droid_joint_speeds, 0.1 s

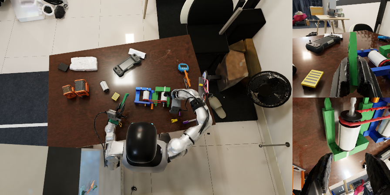R joints -86 -64 78 20 -34 -51 29, 335 -140 106, 28 34 -90, 9 92 37, 50. L joints 11 14 10 -17 -19 -8 -31, 275 149 114, 91 -40 9, -40 -92 -2, 12. Camera 1 -12 1078, 31 2 -95, 1 -100 -1

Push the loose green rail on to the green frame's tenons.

[0.00, 0.00, 0.00, 0.00, 0.00, 0.00, 0.00, 0.37, -0.39, 0.18, -0.20, 0.21, -0.05, 0.03, -0.35, 1.00]
